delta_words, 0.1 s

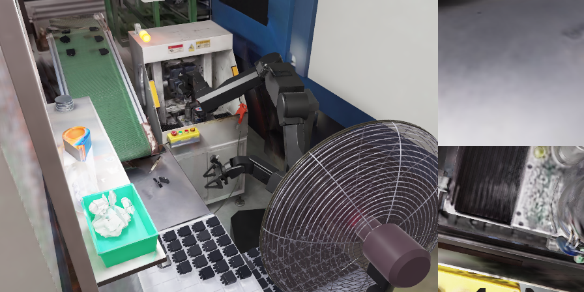R -201 1085 2119, -23 92 31, 79 -1 61, 19. L -57 1115 1350, -88 47 -9, -11 0 99, 75. Camera 1235, 0 56 83, 100 0 0

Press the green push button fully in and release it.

R left 20 down 47 near 57 tipnear 2 ccw 5 tipright 1 close 12 L open 1
